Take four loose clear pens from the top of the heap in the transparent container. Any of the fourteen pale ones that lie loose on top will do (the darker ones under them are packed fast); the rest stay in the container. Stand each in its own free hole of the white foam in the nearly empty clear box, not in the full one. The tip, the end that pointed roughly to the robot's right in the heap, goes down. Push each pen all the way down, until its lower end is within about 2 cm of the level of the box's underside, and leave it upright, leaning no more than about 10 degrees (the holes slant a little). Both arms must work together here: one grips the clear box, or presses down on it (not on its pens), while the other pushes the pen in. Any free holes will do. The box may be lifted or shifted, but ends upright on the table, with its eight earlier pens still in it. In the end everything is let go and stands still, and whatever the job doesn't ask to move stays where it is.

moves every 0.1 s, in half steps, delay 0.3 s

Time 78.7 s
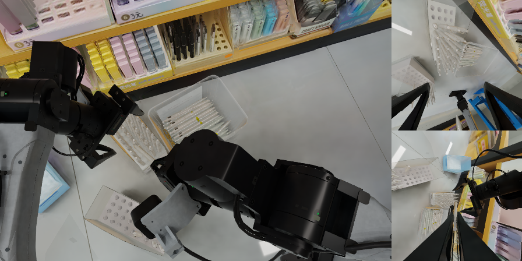C572 R482621276434569532453430553008 L461649299537592509561468572098

R488528438461488478494 L437526420471484514500
R489530434460490475494 L435528417471484514500
R494530438460490473494 L440528417471486514500
R494528438462492474494 L446526417469486512500
R502526453471494479494 L460516431476490509500
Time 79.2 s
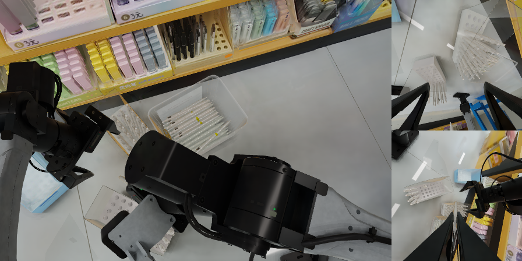C572 R475623267440579512442446562008 L448655289531595501555482581098

R511526457473494479494 L469514436479492508500
R512522462476496482494 L476512436479494508500
R507520462476496482494 L476512436479494506500
R505522464478496483494 L476510440479494506500
R506520468479496485494 L479508445482494505500
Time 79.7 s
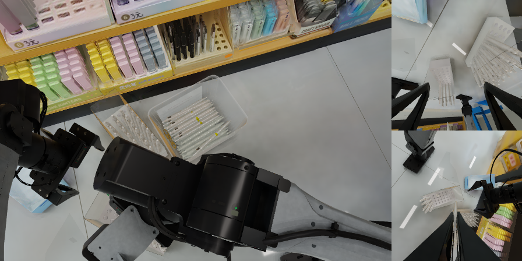C572 R472625260447585499436461566008 L441660282528596493550492586098

R508520473483496486494 L482506449482496505500
R510516474483496486494 L485506447484496505500
R506514475485496487494 L485504447484496505500
R506516475485496487494 L485504447484496505500
R507518477487496488494 L486502456484496504500
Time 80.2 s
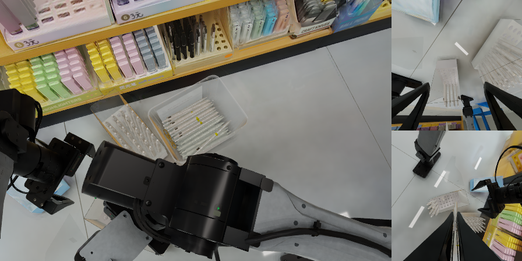C572 R471627256451587492433469568008 L438662278526596490548496588098

R510516482486498490494 L490502459486496504500
R510514486490498491494 L493500462486498504500
R510512488490498493494 L495500463486498504500
R510512488492498493494 L494498465487498502500
R507512490492498493494 L496498465487498502500
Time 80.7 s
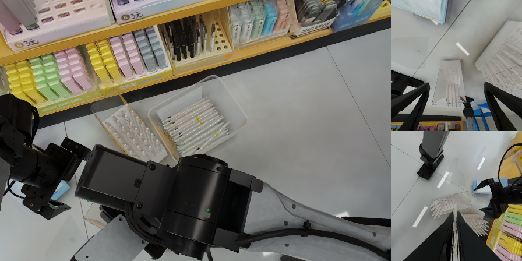C572 R471627254453588489432473568008 L437663275526596488547498588098

R509512492494498494494 L497498468489498503500
R506510494495498494494 L497498474491498501500
R505508497 L499498483494498500500
R502506501 L500500494
R499504502
